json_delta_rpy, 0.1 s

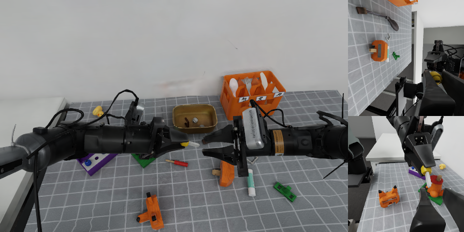R 256 -26 227, 12 96 -27, 99 -12 3, 27. L 263 37 240, 16 -93 -32, -2 -33 94, 19. Camera 11 42 616, 66 2 -75, -1 -100 -3

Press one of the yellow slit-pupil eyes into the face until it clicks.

{"right": {"position": {"x": 0.3, "y": 2.3, "z": 0.8}, "grip": 0.26}, "left": {"grip": 0.00}}
